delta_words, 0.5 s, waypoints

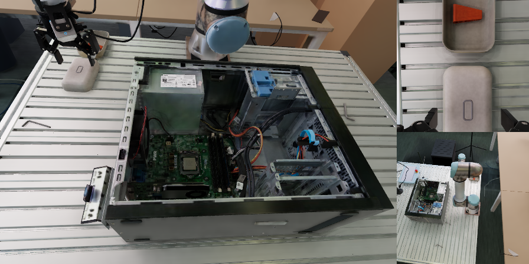R -319 433 547, 1 100 0, 100 -1 2, 87. Camera 483, 8 80 59, 99 -10 0

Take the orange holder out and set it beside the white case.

R left 7 down 1 away 57 ccw 31 tipleft 1 open 1
